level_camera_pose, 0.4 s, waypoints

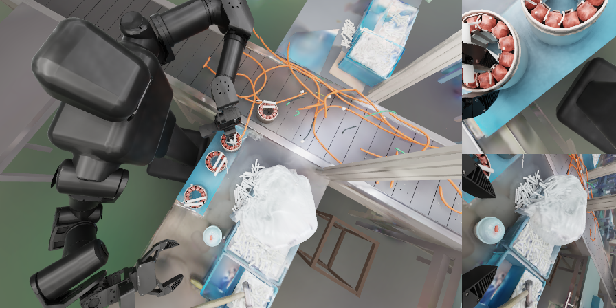R -160 594 -253, 82 56 15, 18 0 -98, 94. L -12 797 252, 0 100 0, -35 1 93, 29. Camera 825, 0 98 18, 100 0 0
R460649187582556515518500402094 L497699313500600500465501593029

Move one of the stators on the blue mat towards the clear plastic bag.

L497693314501600499464501593000
